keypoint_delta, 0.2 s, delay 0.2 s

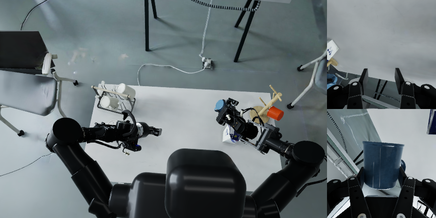R 300 1038 494, -17 64 75, -45 63 -64, 60. L -45 1053 367, 49 82 31, -85 37 38, 49. Camera 1222, -1 91 42, 100 1 0

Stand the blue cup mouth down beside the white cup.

R446508457422534452474480494 L590484509540483506533462494
